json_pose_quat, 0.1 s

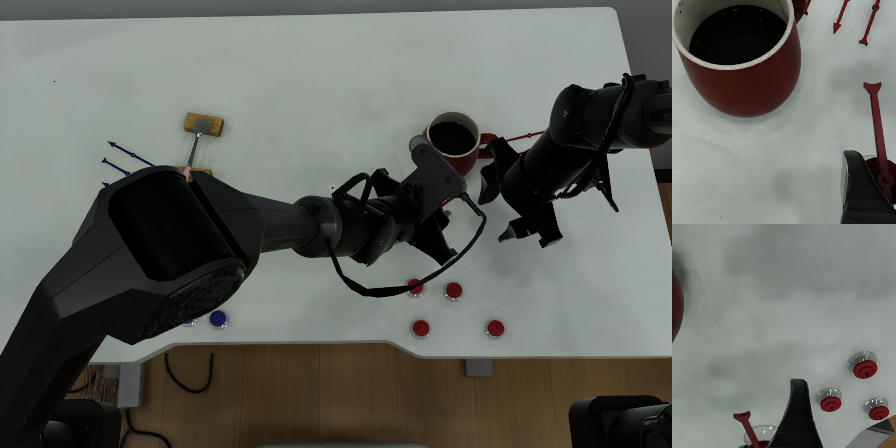R 285 -210 110, -9 19 -98, -93 -38 1, 51. L 301 -130 98, 39 -55 -74, -81 -58 0, 21. Camera -1 5 855, 35 0 -94, -2 -100 -1
{"right": {"position": [0.285, -0.210, 0.110], "rotation": [0.053, -0.825, 0.556, 0.088], "gripper": 0.051}, "left": {"position": [0.301, -0.130, 0.098], "rotation": [0.165, 0.829, -0.426, 0.322], "gripper": 0.021}}

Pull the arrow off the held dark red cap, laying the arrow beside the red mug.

{"right": {"position": [0.283, -0.213, 0.103], "rotation": [0.058, -0.811, 0.574, 0.091], "gripper": 0.052}, "left": {"position": [0.282, -0.153, 0.077], "rotation": [0.191, 0.794, -0.485, 0.312], "gripper": 0.011}}
